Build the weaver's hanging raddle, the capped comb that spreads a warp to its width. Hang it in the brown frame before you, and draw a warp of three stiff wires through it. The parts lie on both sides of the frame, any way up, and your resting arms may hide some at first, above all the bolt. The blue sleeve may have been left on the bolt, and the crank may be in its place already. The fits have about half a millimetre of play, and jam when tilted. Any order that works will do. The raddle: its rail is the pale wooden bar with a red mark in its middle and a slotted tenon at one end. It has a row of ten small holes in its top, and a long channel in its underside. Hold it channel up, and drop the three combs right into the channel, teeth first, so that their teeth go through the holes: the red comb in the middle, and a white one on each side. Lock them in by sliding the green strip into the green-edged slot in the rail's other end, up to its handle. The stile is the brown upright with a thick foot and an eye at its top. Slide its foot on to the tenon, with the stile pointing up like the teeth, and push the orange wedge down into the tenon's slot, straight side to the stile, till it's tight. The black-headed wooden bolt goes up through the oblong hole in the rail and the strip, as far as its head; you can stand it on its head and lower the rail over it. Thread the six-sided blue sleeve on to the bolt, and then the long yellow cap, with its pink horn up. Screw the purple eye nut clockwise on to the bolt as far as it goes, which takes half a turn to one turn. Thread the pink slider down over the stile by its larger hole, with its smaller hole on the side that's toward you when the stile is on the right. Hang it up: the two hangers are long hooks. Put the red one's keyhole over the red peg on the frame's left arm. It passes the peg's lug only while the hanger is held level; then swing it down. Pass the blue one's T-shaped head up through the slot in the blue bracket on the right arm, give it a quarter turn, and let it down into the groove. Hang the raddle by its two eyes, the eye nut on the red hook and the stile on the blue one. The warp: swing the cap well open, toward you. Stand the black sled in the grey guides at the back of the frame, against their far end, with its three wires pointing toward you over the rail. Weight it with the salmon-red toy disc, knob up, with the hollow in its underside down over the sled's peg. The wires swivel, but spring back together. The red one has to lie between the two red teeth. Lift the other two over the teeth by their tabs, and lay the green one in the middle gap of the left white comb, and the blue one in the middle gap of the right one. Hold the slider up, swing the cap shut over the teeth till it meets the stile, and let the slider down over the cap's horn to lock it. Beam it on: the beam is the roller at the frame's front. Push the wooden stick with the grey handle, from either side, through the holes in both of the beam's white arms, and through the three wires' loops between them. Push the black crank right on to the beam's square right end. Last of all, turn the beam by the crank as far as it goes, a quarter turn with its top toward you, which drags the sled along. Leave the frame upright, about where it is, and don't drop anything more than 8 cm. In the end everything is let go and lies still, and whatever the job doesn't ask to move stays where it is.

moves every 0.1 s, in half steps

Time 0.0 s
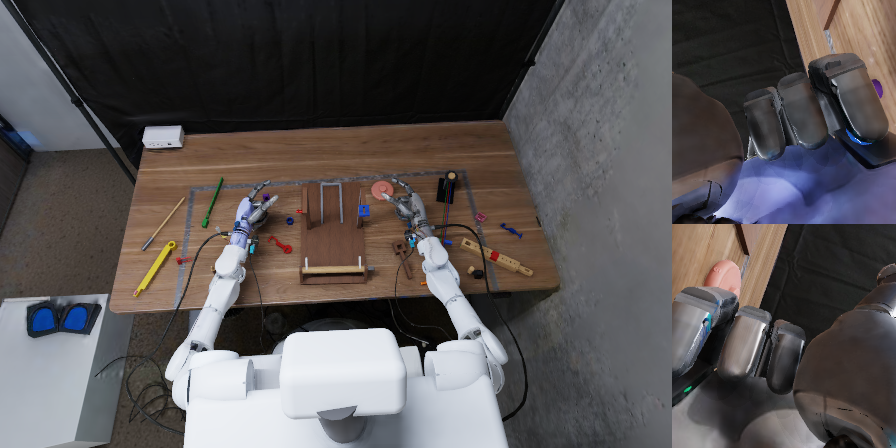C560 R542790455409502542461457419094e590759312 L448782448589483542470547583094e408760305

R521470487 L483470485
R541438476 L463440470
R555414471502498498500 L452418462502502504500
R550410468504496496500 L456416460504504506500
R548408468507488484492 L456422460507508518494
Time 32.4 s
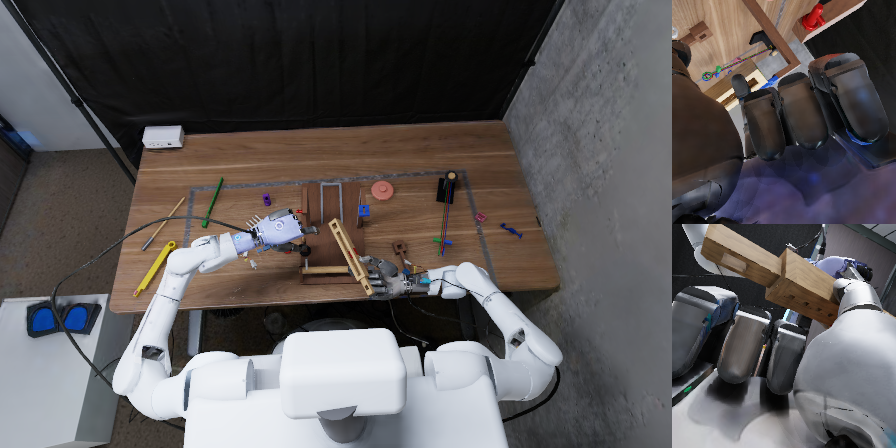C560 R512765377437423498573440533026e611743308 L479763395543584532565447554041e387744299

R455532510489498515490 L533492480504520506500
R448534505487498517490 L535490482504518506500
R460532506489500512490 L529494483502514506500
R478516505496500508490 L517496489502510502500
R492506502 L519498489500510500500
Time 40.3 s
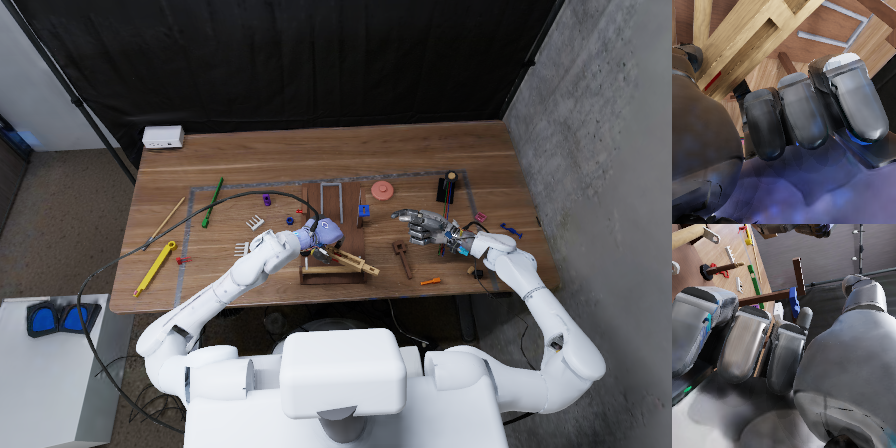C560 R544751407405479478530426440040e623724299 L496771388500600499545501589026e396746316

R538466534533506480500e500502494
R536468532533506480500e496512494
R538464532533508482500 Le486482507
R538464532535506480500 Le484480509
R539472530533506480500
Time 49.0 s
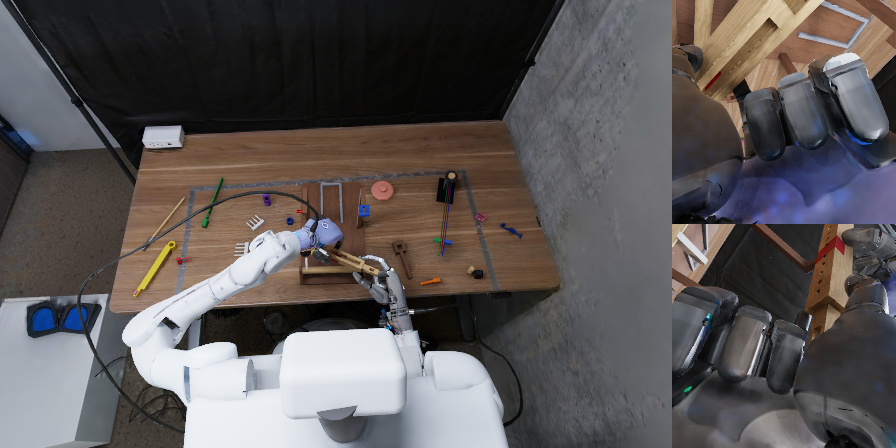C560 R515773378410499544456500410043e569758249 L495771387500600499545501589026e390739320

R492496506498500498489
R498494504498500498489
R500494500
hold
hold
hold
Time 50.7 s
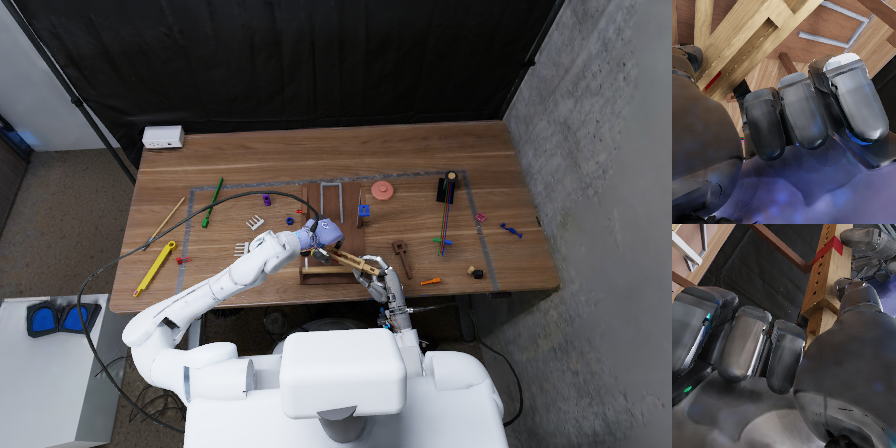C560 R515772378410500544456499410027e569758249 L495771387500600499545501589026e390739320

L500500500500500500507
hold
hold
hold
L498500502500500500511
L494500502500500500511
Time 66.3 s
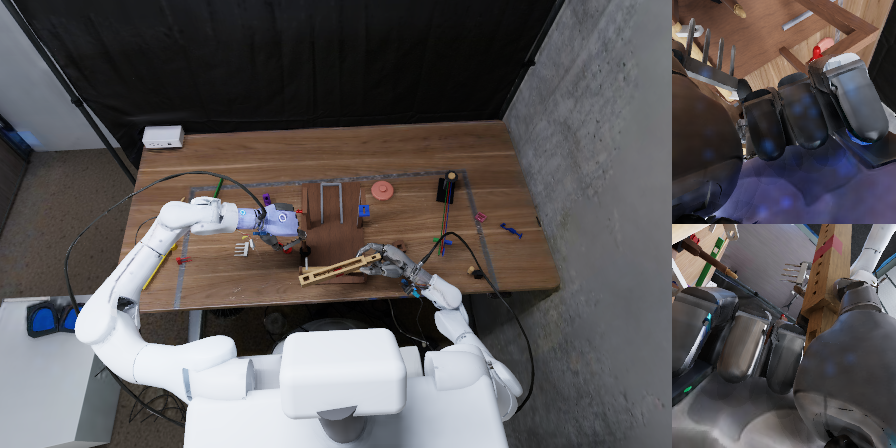C560 R516774381405498468532500405026e593761294 L465764394500598518589492546049e377715320

L525478481490506494490
L529480483488506493490
L543468474482508491490
L554464469480512491490
L555472471478512493490
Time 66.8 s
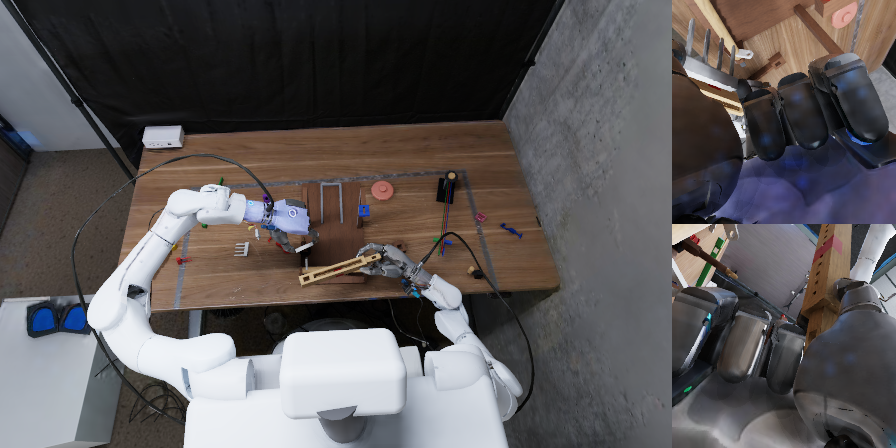C560 R516774381405498468532500405026e593761294 L474756389507600505591491541049e381716326

L559476473476510491490
L555482477478508493490
L557492481476508495490
L567496483472508493490
L555500487476506495490
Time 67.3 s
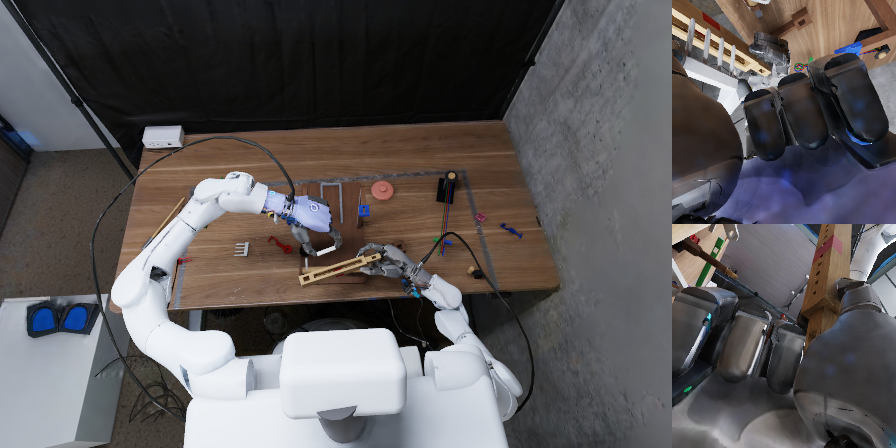C560 R516774381405498468532500405026e593761294 L491751382515597482593492535049e390718339

L552512493476504495490
L556516495474502495490
L554520495476502497490
L540522498480502497490
L532522500484500497490
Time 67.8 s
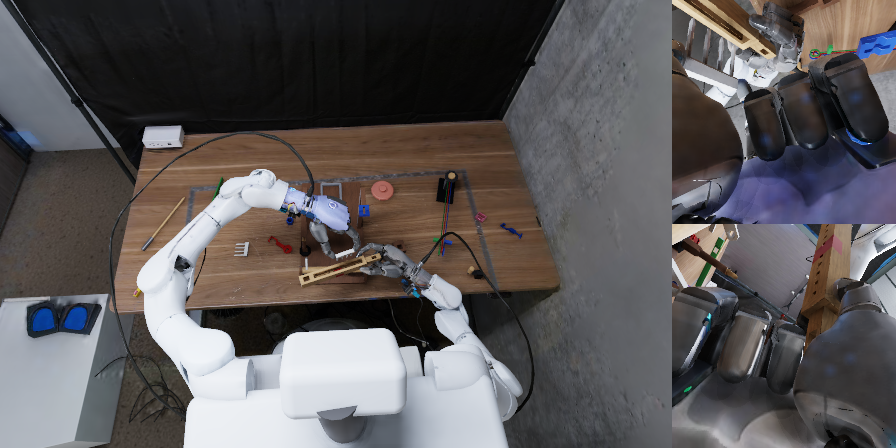C560 R516774381405498468532500405026e593761294 L503754382518591464594495534049e400721346

L524522501488500497490
L520516499490500498490
L518514497490500498490
L516512497492500498490
L514512497492502500490
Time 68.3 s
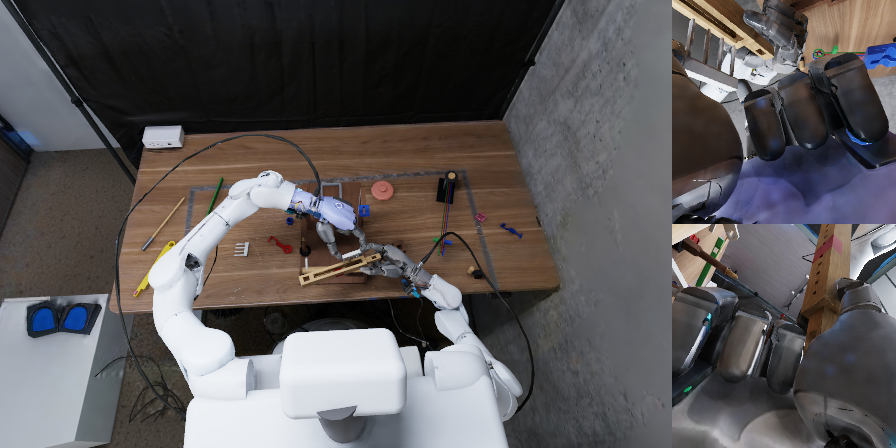C560 R516774381405498468532500405026e593761294 L507757382520588457594496535049e405724348

L514510497492502500490
L514510497494500500490
L510508498
L506504496
L502504496
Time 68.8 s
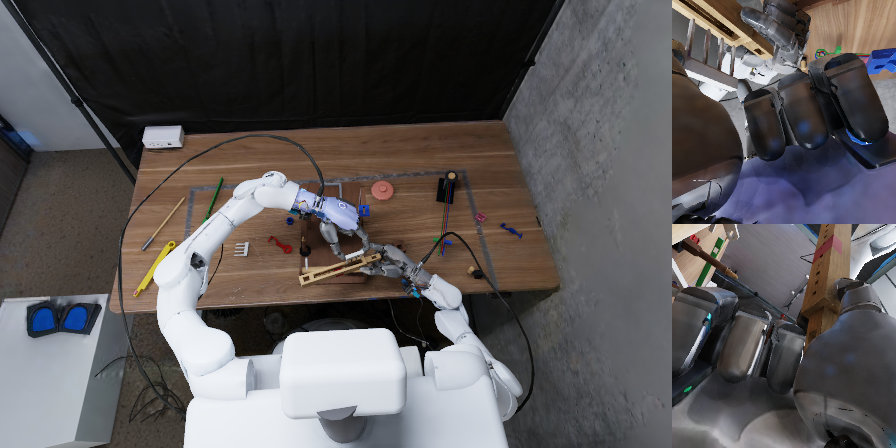C560 R516774381405498468532500405026e593761294 L509758382520587455594497535049e407724349

L502504496
L502504496
L502504496
L502504496
L502504496
L502502496
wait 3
L500508498
L500516498498502500490
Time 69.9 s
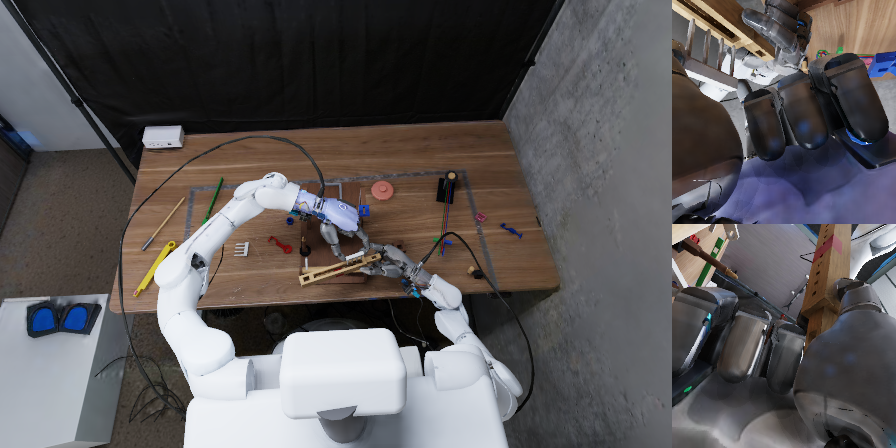C560 R516774381405498468532500405026e593761294 L510759382520587454594497535049e407725349

L500520500
L498518500
L498516500
L498514500500502500490
L500514500
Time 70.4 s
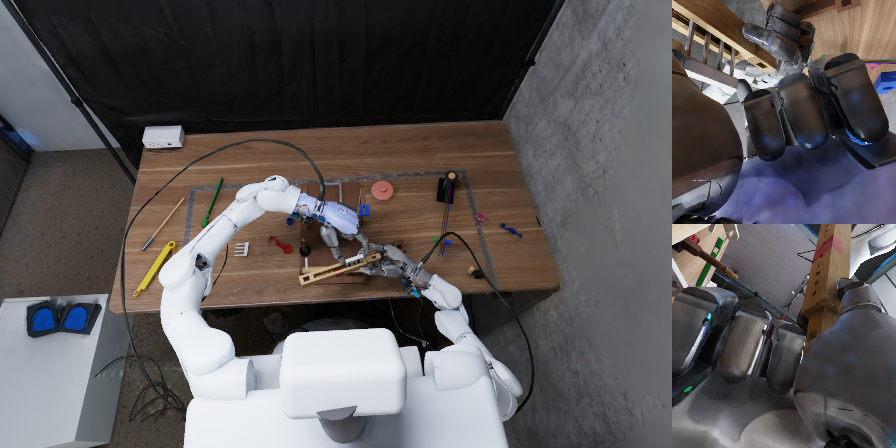C560 R516774381405498468532500405026e593761294 L510763382519586454594497533049e409726350

L498514502
L498508502
hold
hold
hold
L500504500
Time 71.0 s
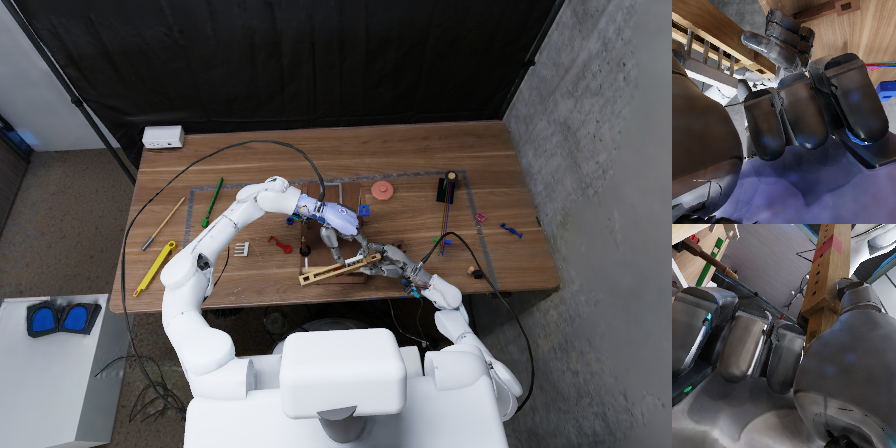C560 R516774381405498468532500405026e593761294 L509765382519586453594497533049e410727350

L500508500
L500512500
L500512500
L500512500
L500510500
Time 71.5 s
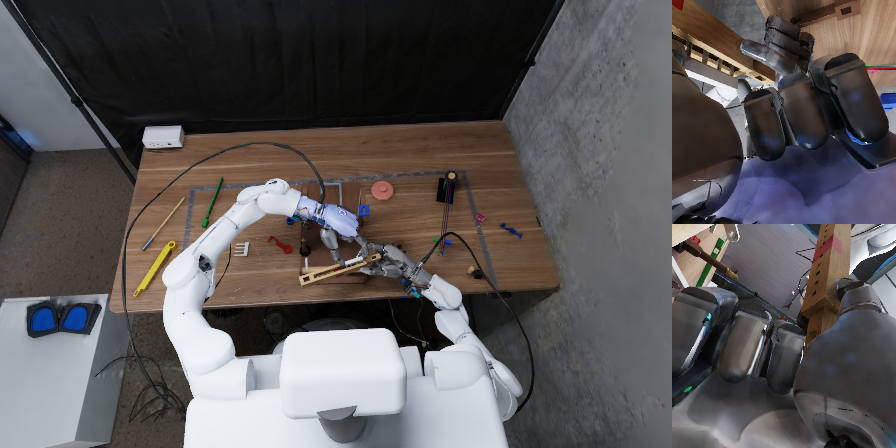C560 R516775381405498468532499405026e593761294 L509767382519586454594497533049e411728350

L500506500
hold
hold
hold
L500500500500502498514
L500500500500502498508
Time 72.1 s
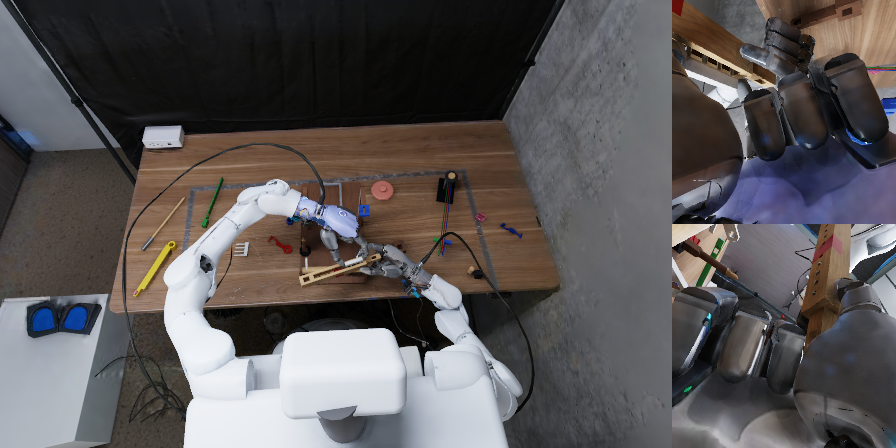C560 R516775381405498468532499405026e593761294 L509768382519586454594497533049e411728350

L500500500500500500505
hold
hold
hold
L498504502500500500511
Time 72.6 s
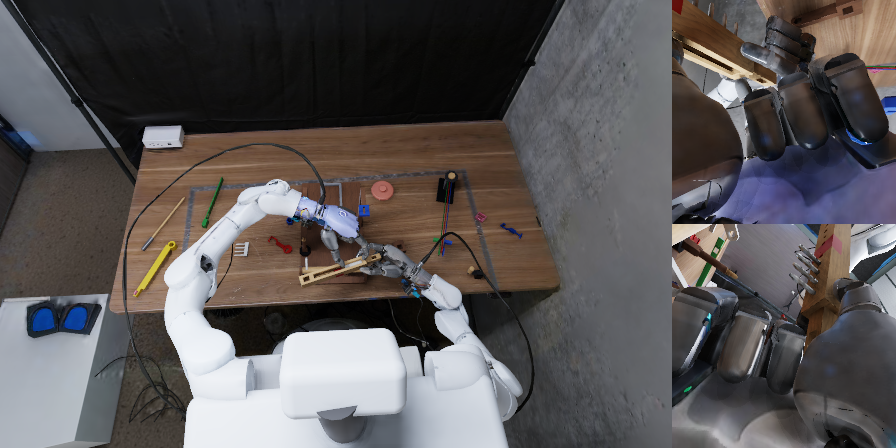C560 R516774381405498468532500405026e593761294 L510768382519586453594496533055e412728350

L496506502500500500511
L498504502500500500506
hold
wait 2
L498482510
L493464518
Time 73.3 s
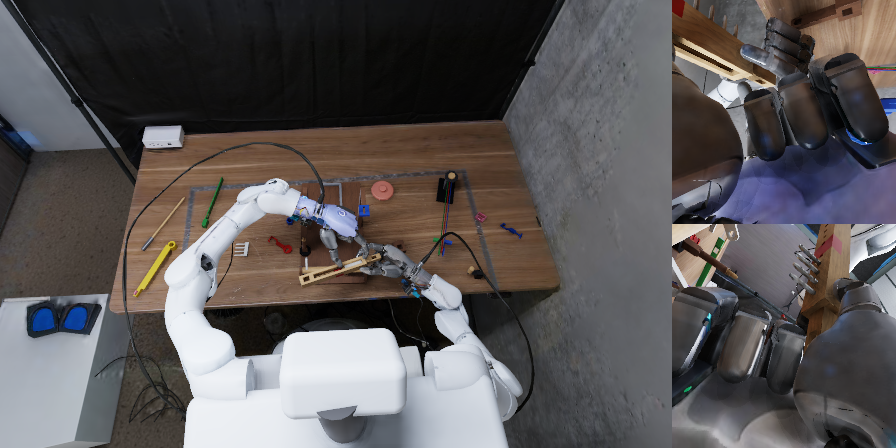C560 R516774381405498468532500405026e593761294 L509767383519586453595496532062e410727350

L473454523502492504500
L451458520502486510500
L433474511505482516500
L434484503507480520500
L452492496505486514500
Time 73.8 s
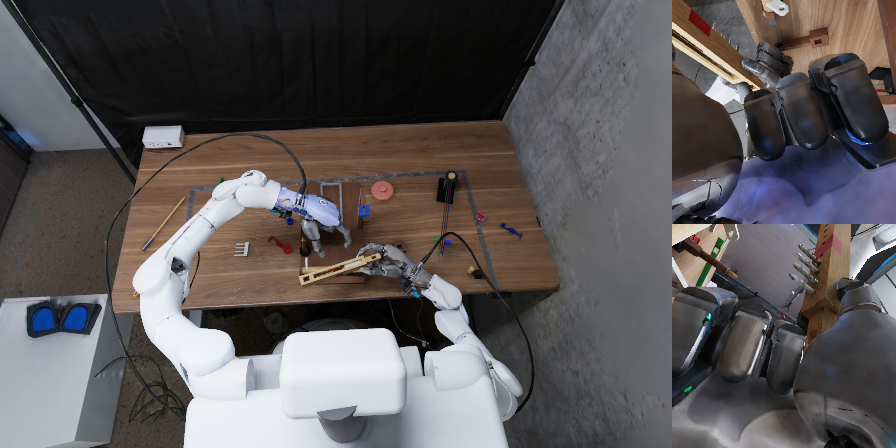C560 R516774381405498468532500405026e593761294 L495760387515589458589507546062e397720344

L454502494507488516500
L440514497509482522500
L454506498507486514500
L462510494509488514500
L448524499513484521500
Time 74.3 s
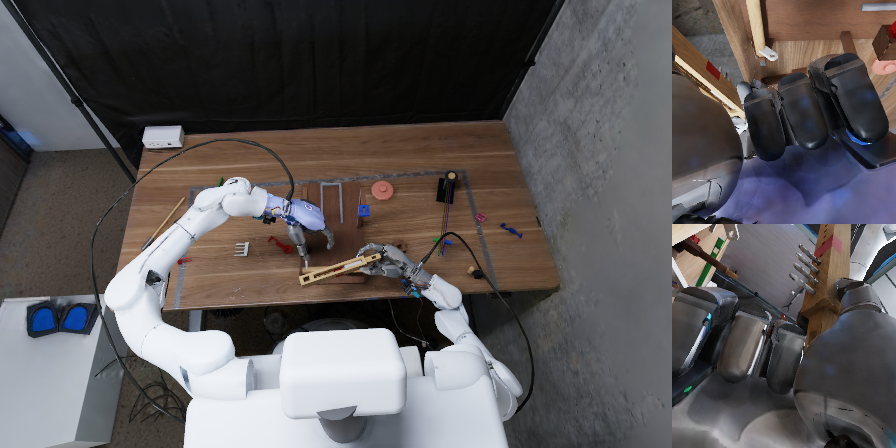C560 R516774381405498468532500405026e593761294 L484763386507593465581515557062e387716335

L460516498509488514500
L466518496509488514500
L452532502513484521500
L464522500509488516500
L470522499509490514500
